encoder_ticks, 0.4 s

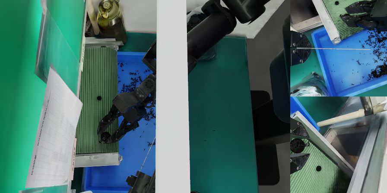R joints -14 -12 43 -97 -17 36 -2, 476 103 232, 64 56 -53, 65 -76 -2, 31. L joints -125 65 -146 -141 11 44 -38, 368 239 336, 25 -7 -97, -88 39 -26, 1. Camera 345 203 1122, 0 -25 -97, -100 -2 0
1892,1916,2532,940,1859,2460,2020,31,620,2791,386,438,2174,2554,1616,1

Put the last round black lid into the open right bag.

2137,1940,2426,752,2069,2451,2172,20,620,2791,386,438,2174,2554,1616,0
